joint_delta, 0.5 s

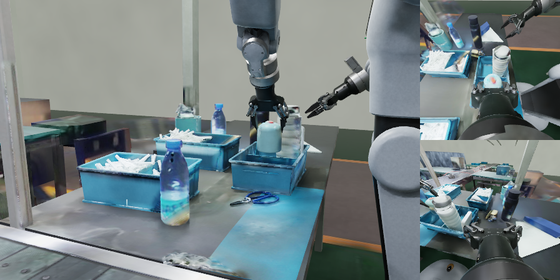R joints -122 73 72 135 20 -31 -37, 299 -349 170, 79 19 -58, 25 -97 3, 102. L joints 135 52 -73 -119 -84 19 8, 342 -29 166, 5 -57 -82, -100 -8 0, 70. Camera 52 1022 352, 41 -89 -20, -91 -41 0

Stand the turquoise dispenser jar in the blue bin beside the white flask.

L584542511548528459459459
